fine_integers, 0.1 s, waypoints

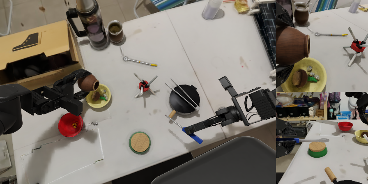R 183 -141 168, 0 87 -49, 1 -49 -87, 12. L 512 168 113, 37 -65 -66, -59 38 -71, 80. Camera 166 63 862, 30 -10 -95, -32 -95 0
18281,-14118,16807,-20787,-91,-43,1195,51176,16822,11340,-11474,25458,-12581,7954

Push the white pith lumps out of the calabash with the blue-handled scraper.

19209,-17602,15807,-21743,-265,-737,0,51244,16780,11358,-11527,25445,-12593,3838
